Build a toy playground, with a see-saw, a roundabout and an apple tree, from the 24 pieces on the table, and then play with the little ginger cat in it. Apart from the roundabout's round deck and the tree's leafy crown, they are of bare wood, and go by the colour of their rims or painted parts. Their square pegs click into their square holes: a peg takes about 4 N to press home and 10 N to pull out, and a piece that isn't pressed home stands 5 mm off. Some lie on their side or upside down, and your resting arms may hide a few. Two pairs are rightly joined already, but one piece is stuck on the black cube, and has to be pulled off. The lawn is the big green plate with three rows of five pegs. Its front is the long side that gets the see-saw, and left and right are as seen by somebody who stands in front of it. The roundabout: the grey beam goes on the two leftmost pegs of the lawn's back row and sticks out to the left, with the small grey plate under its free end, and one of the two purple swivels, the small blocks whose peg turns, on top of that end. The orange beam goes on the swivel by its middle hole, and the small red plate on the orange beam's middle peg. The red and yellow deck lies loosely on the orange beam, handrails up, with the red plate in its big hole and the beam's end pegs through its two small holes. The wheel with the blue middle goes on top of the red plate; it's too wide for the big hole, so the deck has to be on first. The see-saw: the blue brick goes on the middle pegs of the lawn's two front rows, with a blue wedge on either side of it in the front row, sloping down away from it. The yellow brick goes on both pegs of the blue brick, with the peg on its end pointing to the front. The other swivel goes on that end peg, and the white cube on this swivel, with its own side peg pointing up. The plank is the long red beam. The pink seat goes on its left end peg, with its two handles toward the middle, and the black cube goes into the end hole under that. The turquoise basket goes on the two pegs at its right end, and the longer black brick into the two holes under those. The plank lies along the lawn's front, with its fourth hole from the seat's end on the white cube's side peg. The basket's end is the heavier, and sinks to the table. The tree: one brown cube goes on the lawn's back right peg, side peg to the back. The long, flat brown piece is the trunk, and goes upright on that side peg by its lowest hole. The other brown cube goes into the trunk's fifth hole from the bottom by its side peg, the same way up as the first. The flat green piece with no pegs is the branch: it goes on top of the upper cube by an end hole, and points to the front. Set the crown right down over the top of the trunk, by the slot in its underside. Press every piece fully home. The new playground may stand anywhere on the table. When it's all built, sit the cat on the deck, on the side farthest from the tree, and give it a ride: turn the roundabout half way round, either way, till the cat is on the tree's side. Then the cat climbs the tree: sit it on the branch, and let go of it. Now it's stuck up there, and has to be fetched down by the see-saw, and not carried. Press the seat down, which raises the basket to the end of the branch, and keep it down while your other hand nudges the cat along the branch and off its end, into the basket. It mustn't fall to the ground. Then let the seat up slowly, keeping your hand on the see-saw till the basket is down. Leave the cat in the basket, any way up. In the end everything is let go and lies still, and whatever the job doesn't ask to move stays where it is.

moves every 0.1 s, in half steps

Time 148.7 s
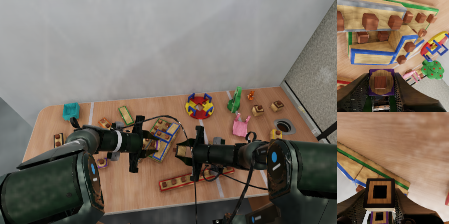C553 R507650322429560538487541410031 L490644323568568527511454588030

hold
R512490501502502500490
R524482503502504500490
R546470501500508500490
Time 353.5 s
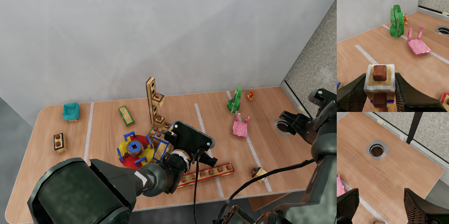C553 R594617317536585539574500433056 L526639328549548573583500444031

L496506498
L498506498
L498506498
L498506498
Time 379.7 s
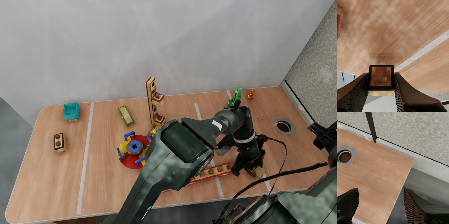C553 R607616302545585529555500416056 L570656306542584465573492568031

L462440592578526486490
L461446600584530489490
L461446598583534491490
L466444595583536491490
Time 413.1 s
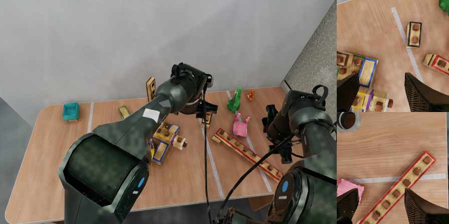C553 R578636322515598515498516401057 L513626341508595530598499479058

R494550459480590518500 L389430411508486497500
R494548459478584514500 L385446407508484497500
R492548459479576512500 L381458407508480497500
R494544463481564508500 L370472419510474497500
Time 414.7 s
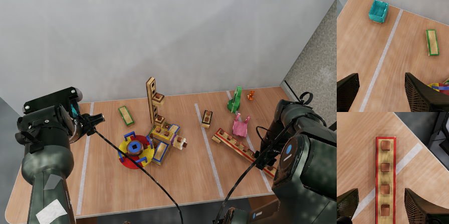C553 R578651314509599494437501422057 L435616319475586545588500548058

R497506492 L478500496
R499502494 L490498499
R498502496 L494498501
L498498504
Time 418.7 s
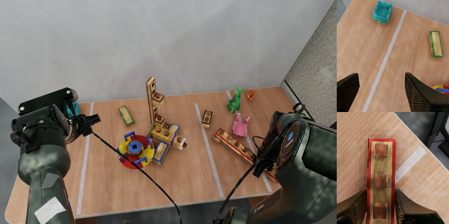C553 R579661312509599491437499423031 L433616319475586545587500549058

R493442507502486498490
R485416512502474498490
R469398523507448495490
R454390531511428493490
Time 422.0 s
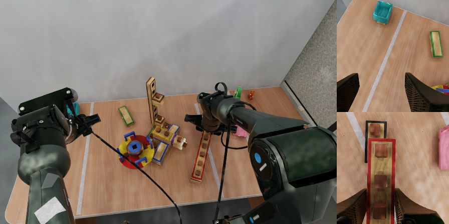C553 R535651342508596525596499471031 L433616319475586545587500549058

hold
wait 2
R505498513
R509498527
R510500537
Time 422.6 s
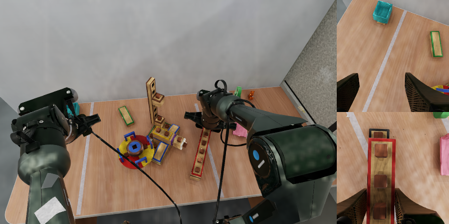C553 R535650345508596527596500472031 L433616319475586545587500549058

R514502540
R509506529
R504508523
R501508510
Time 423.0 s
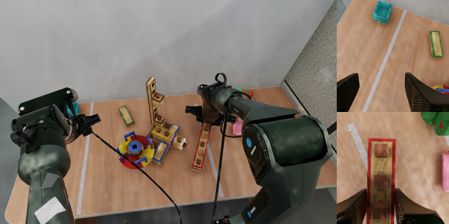C553 R536651351508596527596499472031 L433616319475586545587500549058

R497508506
R498506500
R498506496
R499506494
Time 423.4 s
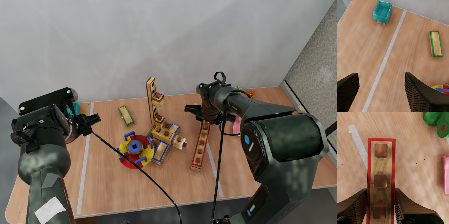C553 R535651352508596527596499472031 L433616319475586545587500549058

R499504494
R499504494
R499504494
R500504496
R500504496
hold
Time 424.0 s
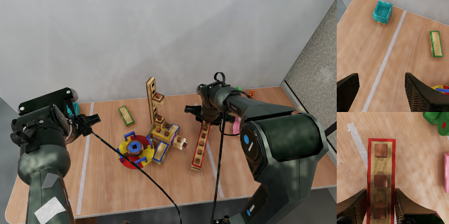C553 R535652351508596526596499471031 L433616319475586545587500549058

hold
hold
R498502498
R498502498
R498504498
R498504498
R498504498
R498504498
R498504498
R498504498
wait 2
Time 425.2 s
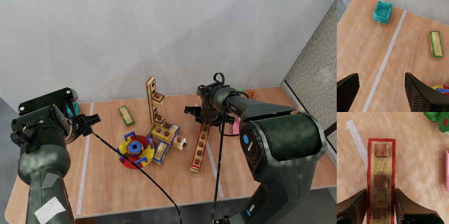C553 R535652351508597525596499471031 L433616319475586545587500549058

hold
hold
hold
R498498504
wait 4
R500500502
R500502502
hold
R500502502
R500504500
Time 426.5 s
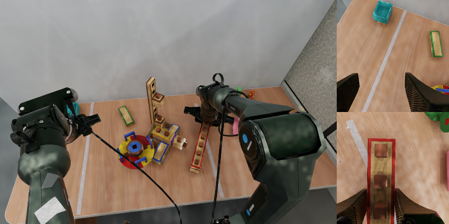C553 R535653351508596525596499471031 L433616319475586545587500549058

R500504500
R500508496498500500490
R501510492
R501510492
R501510492
R501510492
R501510492
R501510492
R501510492
R501508492
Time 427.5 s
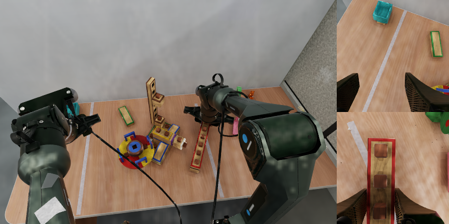C553 R535653351508596526596499471031 L433616319475586545587500549058

R501508494
R501508494
R501508494
R501508494
R501508494
R501508494
R501508494
R501508494
R501508494
R500496496
R500484496
R486480496
R472476495
R466476498500502502490
R467478504
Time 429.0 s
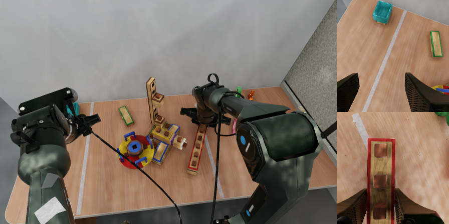C553 R531653349509597523596498472031 L433616319475586545587500549058

R475480505
R483482508
R491482509
R495480511
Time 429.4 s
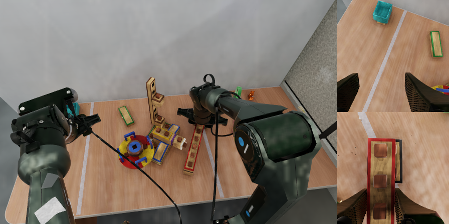C553 R529653349508597523596499472031 L433616319475586545587500549058

R497480510
R497482510
R497480512
R497484510
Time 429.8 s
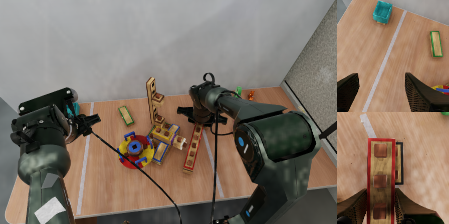C553 R529652350508597524596499471031 L433616319475586545587500549058

R497488506
R498492502
R500494500
R500496500
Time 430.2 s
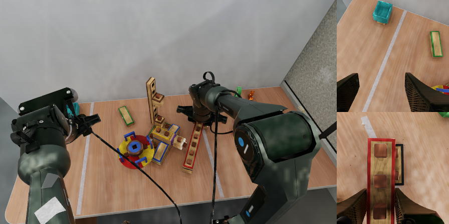C553 R528651350508597524596499471031 L433616319475586545587500549058

hold
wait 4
R510500499
R520500498500498500490
R528502497500496500490
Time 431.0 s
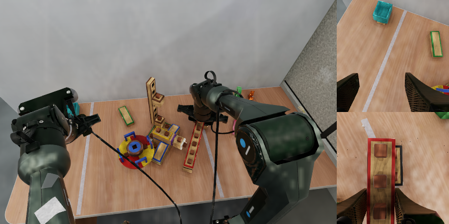C553 R529650350508597525596500471031 L433616319475586545587500549058

R535506494500494500490
R527510495500494500490
R516510498500494500490
R506508501
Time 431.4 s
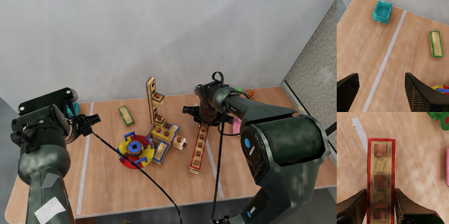C553 R533650349507597524596499473031 L433616319475586545587500549058

R502508500
R500508500
R500508500
R500508500
R500508500
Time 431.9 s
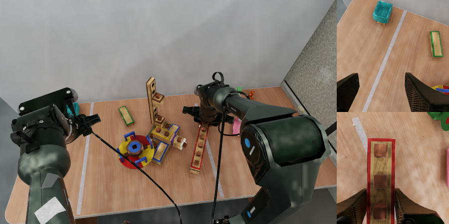C553 R533651349507597524596500473031 L433616319475586545587500549058

R500508500
R500506500
R500504500
hold
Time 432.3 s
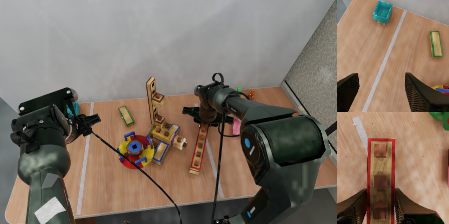C553 R533651349507597525596500474031 L433616319475586545587500549058

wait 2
R500504500
R498506500500498500490
R498508500
R498508500
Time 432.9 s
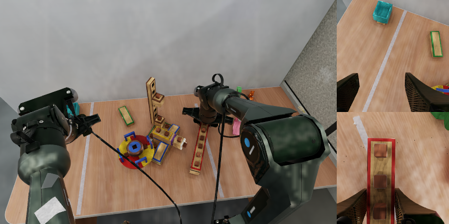C553 R533652349507597525597500474031 L433616319475586545587500549059

R498506500
R498504500
R498504500
hold
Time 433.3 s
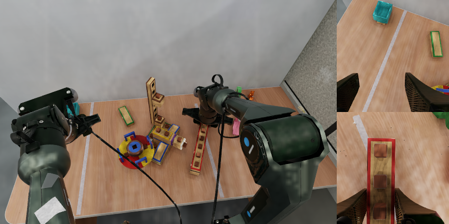C553 R533652349506597525597500474031 L433616319475586545587500549059

hold
hold
hold
hold
R498498500
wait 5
R500500500
R500502500
hold
R500504500
R500506500
R500506498
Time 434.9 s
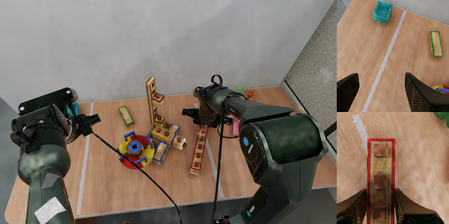C553 R533653349507597525597500474031 L433616319475586545587500549059

R500508496498500500490
R500510496
R498510496
R500510496
R500508496
